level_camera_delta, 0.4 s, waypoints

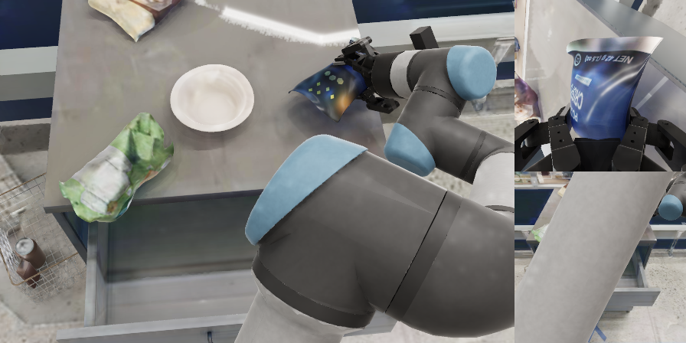R 166 864 706, -47 70 54, 45 72 -53, 55. Camera 929, 0 86 51, 100 0 0

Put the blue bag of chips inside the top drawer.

R495456470500501499499
